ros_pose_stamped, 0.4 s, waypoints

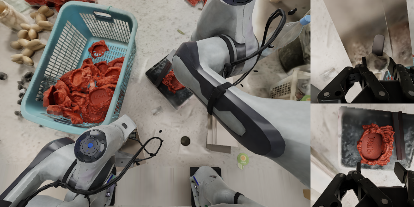R 555 -162 254, 1 2 -100, 69 72 2, 66. L 265 136 169, 0 4 -100, 3 100 4, 44. Camera 313 -30 789, 16 2 -99, 0 -100 -2
right_pose: {position: {x: 0.5554, y: -0.1623, z: 0.2543}, orientation: {x: -0.375, y: -0.927, z: -0.012, w: 0.002}}
right_gripper: {position: 0.0655}
left_pose: {position: {x: 0.2646, y: 0.1358, z: 0.1691}, orientation: {x: 0.016, y: 1.000, z: 0.022, w: 0.000}}
left_gripper: {position: 0.0440}

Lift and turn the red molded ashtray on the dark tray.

right_pose: {position: {x: 0.5971, y: -0.1159, z: 0.1797}, orientation: {x: -0.376, y: -0.926, z: -0.002, w: 0.004}}
right_gripper: {position: 0.0656}
left_pose: {position: {x: 0.2572, y: 0.1295, z: 0.1716}, orientation: {x: 0.030, y: 1.000, z: -0.001, w: 0.001}}
left_gripper: {position: 0.0036}
